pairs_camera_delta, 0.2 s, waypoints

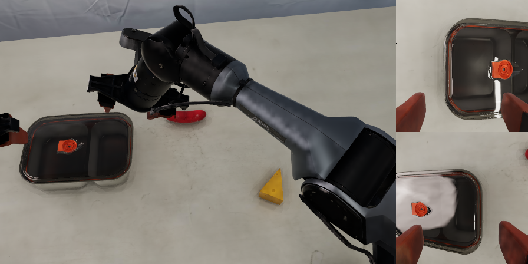R -121 -43 643, -40 28 87, 91 16 37, 70. L -353 14 648, 21 20 96, 97 -16 -18, 70. Camera 729, 0 -50 -87

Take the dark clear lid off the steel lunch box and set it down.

R: position x=-33 y=+32 z=+32 rotation rx=-4.8 ry=+2.2 rz=-2.7 grip=-1 | L: position x=+0 y=-10 z=+25 rotation rx=-3.8 ry=+5.8 rz=-0.9 grip=-1
